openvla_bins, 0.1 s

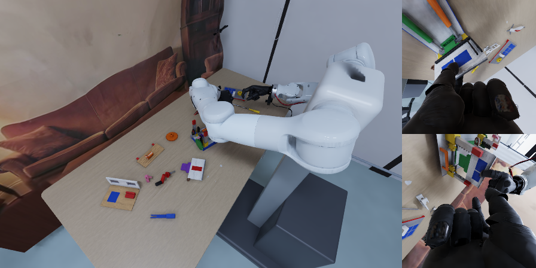R 256 -206 1046, -84 39 -39, 53 40 -75, 25, tips 8 -131 189, 6 -165 191, -6 -136 119, 4 -135 105, 26 -135 103. L 147 -129 1039, 16 80 59, 80 -45 39, 3, tips 26 145 184, 23 160 180, -2 143 106, 14 142 90, 39 133 86. Camera 843, 0 -67 -75

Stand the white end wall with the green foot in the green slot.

128 128 128 128 128 128 79 128 128 128 128 128 128 128 128 128 128 128 128 128 128 128 127 129 129 128 127 128 0 128 128 128 128 128 128 128 128 128 128 128 128 128 128 128
